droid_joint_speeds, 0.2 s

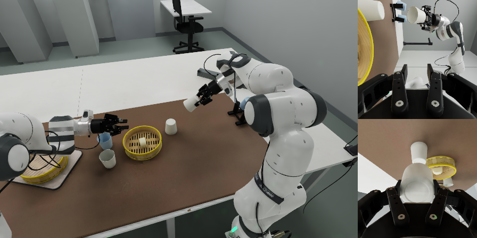R joints -4 7 -10 -111 53 108 70, 607 -352 224, 17 71 -69, -97 24 1, 63. L joints -4 24 -11 -110 -86 91 43, 538 48 212, -20 -98 1, 1 1 100, 40. Camera -213 -11 897, 71 -21 -68, -28 -96 0

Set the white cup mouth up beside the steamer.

[0.15, -0.21, 0.19, -0.45, 0.78, 0.14, -0.29, 0.74, 0.01, 0.07, -0.04, 0.05, -0.05, -0.05, 0.00, 0.54]
